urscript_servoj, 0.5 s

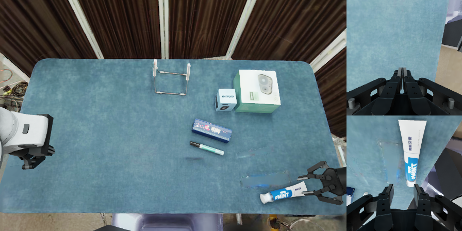R joints -23 18 -9 -123 25 108 -24, 411 -407 118, -22 55 -81, -93 -37 -1, 36. L joints 16 -36 11 -155 7 120 50, 307 409 266, -1 -1 -100, -96 -29 1, 1. Camera 264 35 853, 37 8 -93, 23 -97 1
servoj([-0.3998, 0.3087, -0.1497, -2.1514, 0.4300, 1.8911, -0.4116]) # right
rq_move(148) # right
servoj([0.2870, -0.6219, 0.1838, -2.7138, 0.1227, 2.0929, 0.8653]) # left
rq_move(251) # left

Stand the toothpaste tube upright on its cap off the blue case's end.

servoj([-0.4184, 0.3722, -0.1573, -2.1098, 0.3987, 1.8629, -0.4712]) # right
rq_move(255) # left
